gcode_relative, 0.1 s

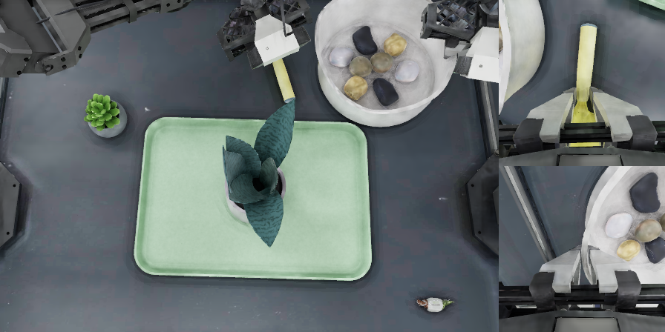R 253 -345 71, 1 0 -100, 15 99 0, 6. L 279 -52 31, -16 -28 -95, -36 91 -21, 18. Camera -152 1 791, 28 -1 -96, -1 -100 1

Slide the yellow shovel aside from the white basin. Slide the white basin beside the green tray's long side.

T1 G91 G1 X-0.1 Y0.4 Z0.5 A0.0 B0.0 C0.0 S0.0
T2 G91 G1 X0.5 Y0.8 Z1.8 A0.0 B0.0 C0.0 S7.4
